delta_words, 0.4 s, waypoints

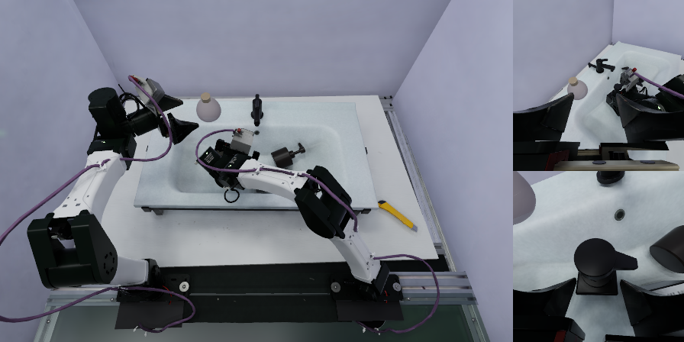R -68 780 504, 15 52 84, 95 17 -27, 85. L -191 558 519, 81 5 58, 58 9 -81, 88. Camera 854, 0 86 51, 100 0 0

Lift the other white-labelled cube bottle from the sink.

R right 3 near 14 tipnear 2 tipright 1 open 1 L tipaway 0 open 1
